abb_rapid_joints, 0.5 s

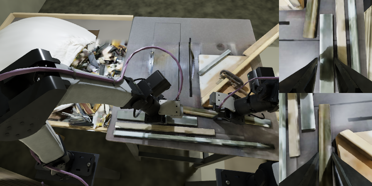R joints 0 93 37 -31 -32 -83, 233 -218 14, 5 53 -85, 100 -10 0, 29. L joints -52 105 53 -13 17 34, 199 -22 21, 2 -49 -87, -100 0 -2, 39. Camera -29 12 619, 47 11 -87, 12 -99 -6
T_ROB_R: MoveAbsJ [0.4,92.8,37.2,-30.6,-32.1,-82.7], vmax, fine, tool0;
T_ROB_R: g_MoveTo 29.4;
T_ROB_L: MoveAbsJ [-51.6,104.8,52.9,-13.5,17.2,34.4], vmax, fine, tool0;
T_ROB_L: g_MoveTo 39.5;

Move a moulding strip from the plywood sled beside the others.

T_ROB_R: MoveAbsJ [0.4,91.0,38.6,-33.8,-32.3,-83.2], vmax, fine, tool0;
T_ROB_R: g_MoveTo 15.5;
T_ROB_L: MoveAbsJ [-46.9,90.4,54.4,-25.9,19.4,37.0], vmax, fine, tool0;
T_ROB_L: g_MoveTo 38.7;
